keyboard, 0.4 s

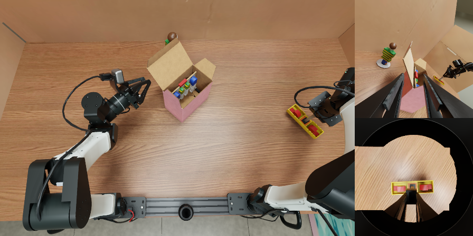R 514 651 261, 35 92 20, 52 -1 -85, 20. L -111 569 341, 70 0 71, 58 -58 -57, 39. Camera 784, 0 94 35, 100 0 0

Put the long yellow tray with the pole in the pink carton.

R> a46 r18 w6 q10 x7
